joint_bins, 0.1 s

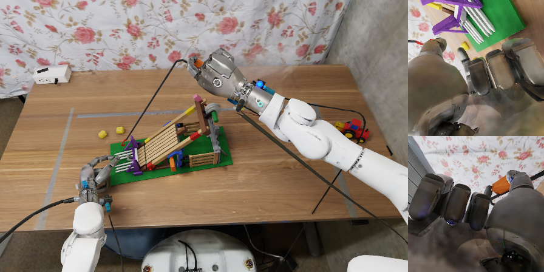R joints -19 -65 -51 -121 -91 -9 -11, 619 -39 392, 96 16 -21, -2 -73 -68, 30, tips -45 -146 239, -44 -186 241, -19 -148 138, 2 -149 134, 22 -157 126. L joints 82 10 -2 -121 -2 32 15, 516 271 79, 67 -64 -37, 39 73 -56, 22, tips -70 153 225, -69 183 225, -35 155 127, -17 158 124, 2 165 116. Camera 33 -8 896, 56 -3 -83, -6 -100 0

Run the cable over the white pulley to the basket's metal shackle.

121 128 129 126 118 124 125 0 128 128 128 128 128 128 128 128 128 128 128 128 128 128 128 128 128 128 128 128 128 128 63 128 128 128 128 128 128 128 128 128 128 128 128 128 128 128
